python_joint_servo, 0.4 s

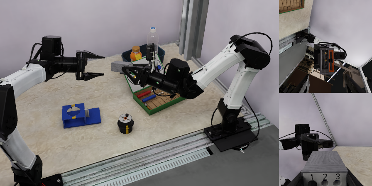R joints 76 79 36 56 28 19, 182 -24 303, 68 71 20, 71 -56 -42, 58. L joints -34 81 65 -7 64 -92, 219 67 312, -17 -97 -18, 36 -23 90, 57. Camera -643 245 909, 72 -27 -64, -36 -93 -1
right.servo_j([1.319, 1.380, 0.633, 0.982, 0.492, 0.331])
right.gripper.move(0.058)
left.servo_j([-0.589, 1.409, 1.138, -0.127, 1.109, -1.612])
left.gripper.move(0.057)

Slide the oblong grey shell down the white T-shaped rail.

right.servo_j([1.318, 1.381, 0.635, 0.972, 0.491, 0.328])
right.gripper.move(0.017)
left.gripper.move(0.056)
